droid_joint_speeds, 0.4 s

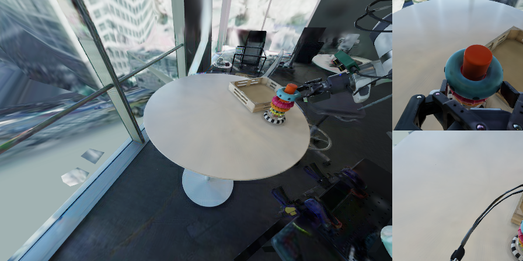R joints -18 9 -12 -137 84 128 46, 534 -140 148, 62 52 -59, 63 -78 -2, 87. Camera 279 510 466, 60 -34 -72, -47 -88 2

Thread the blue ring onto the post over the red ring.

[0.00, 0.02, 0.00, 0.00, 0.02, 0.00, -0.02, 0.39]
